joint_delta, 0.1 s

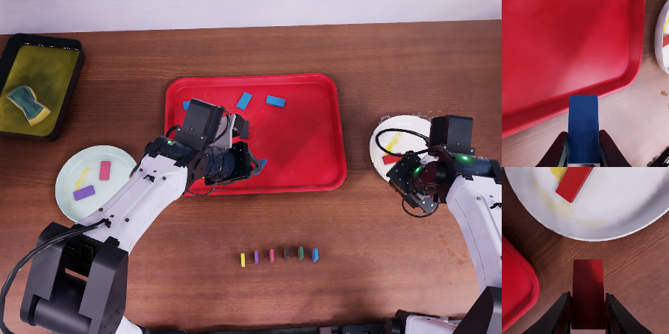R joints -11 82 53 -46 -8 36, 295 -277 100, 28 9 -95, -67 -70 -26, 19. L joints -24 99 65 -28 31 -32, 335 12 110, 16 -63 -76, -5 -77 63, 19. Camera 27 28 902, 36 -1 -93, -4 -100 0

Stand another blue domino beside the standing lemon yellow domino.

R506470503451451577493 L520436444473511374494
